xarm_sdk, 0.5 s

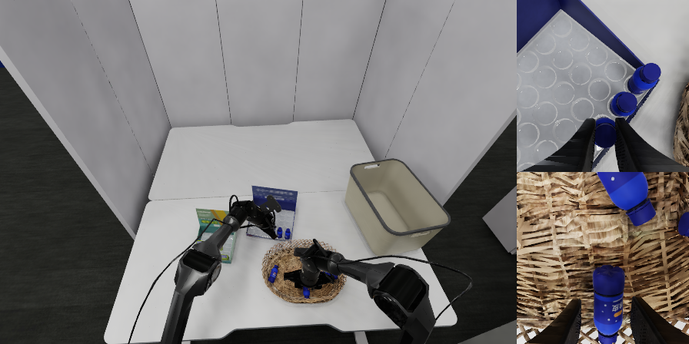R 245 -116 55, -1 0 -100, -13 -99 0, 37. L 480 -15 88, 22 -45 -86, -90 -43 0, 16. Camera -90 43 994, 70 -1 -72, -5 -100 -3
right.set_servo_cartesian([245.2, -116.1, 55.1, -180.0, 0.7, -7.7])
right.set_gripper_position(315)
left.set_servo_cartesian([479.6, -14.6, 88.4, 179.9, -30.2, -64.2])
left.set_gripper_position(133)

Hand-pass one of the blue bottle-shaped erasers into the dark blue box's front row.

right.set_servo_cartesian([244.9, -117.3, 36.7, -179.9, 0.6, -8.0])
right.set_gripper_position(329)
left.set_servo_cartesian([478.5, -14.1, 73.2, 179.7, -30.0, -64.1])
left.set_gripper_position(0)
